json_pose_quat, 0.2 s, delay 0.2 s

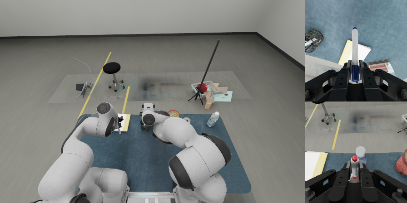R 497 43 276, 67 9 -74, 5 -100 -7, 14. L 378 273 305, 30 8 -95, -36 93 -3, 15. Camera -125 -25 1141, 65 3 -76, 3 -100 -1
{"right": {"position": [0.497, 0.043, 0.276], "rotation": [0.043, -0.932, -0.012, -0.360], "gripper": 0.014}, "left": {"position": [0.378, 0.273, 0.305], "rotation": [0.157, -0.185, 0.970, 0.013], "gripper": 0.015}}

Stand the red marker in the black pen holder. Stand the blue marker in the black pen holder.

{"right": {"position": [0.502, 0.056, 0.209], "rotation": [0.056, -0.936, -0.004, -0.347], "gripper": 0.000}, "left": {"rotation": [0.155, -0.185, 0.970, 0.012], "gripper": 0.000}}
